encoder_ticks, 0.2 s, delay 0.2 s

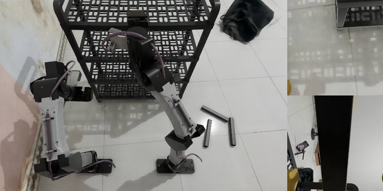R joints 41 101 139 -39 39 -91, 396 -20 567, 100 3 -2, 2 2 100, 86. L joints 12 76 97 -85 6 12, 269 257 300, 45 -1 -89, -3 -100 -1, 94. Camera -117 -35 940, 51 -1 -86, 0 -100 2
2511,3194,3625,1607,2496,1018,86,2182,2914,3155,1083,2117,2186,94

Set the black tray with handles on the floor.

2511,3208,3646,1599,2496,1016,85,2182,2914,3155,1083,2117,2186,94
